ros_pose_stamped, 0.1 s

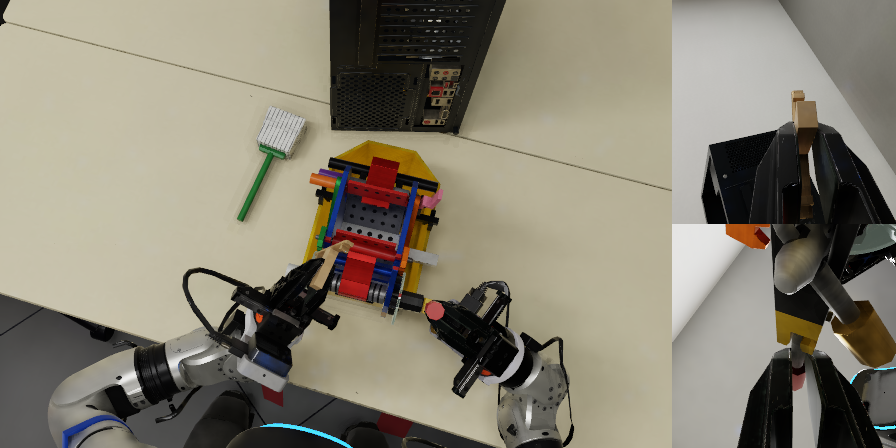R 252 -82 236, 12 79 60, -91 33 -26, 7. L 247 37 286, 49 -39 78, -12 -92 -38, 9. Camera 81 -28 942, 31 10 -95, 30 -96 0
right_pose: {position: {x: 0.2523, y: -0.0818, z: 0.2357}, orientation: {x: -0.343, y: 0.287, z: 0.466, w: 0.764}}
right_gripper: {position: 0.0071}
left_pose: {position: {x: 0.2468, y: 0.0370, z: 0.2858}, orientation: {x: 0.261, y: -0.204, z: 0.944, w: 0.006}}
left_gripper: {position: 0.0086}

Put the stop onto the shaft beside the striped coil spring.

right_pose: {position: {x: 0.2524, y: -0.0820, z: 0.2358}, orientation: {x: -0.342, y: 0.287, z: 0.465, w: 0.764}}
right_gripper: {position: 0.0000}
left_pose: {position: {x: 0.2348, y: 0.0190, z: 0.2779}, orientation: {x: 0.218, y: -0.291, z: 0.931, w: -0.021}}
left_gripper: {position: 0.0000}
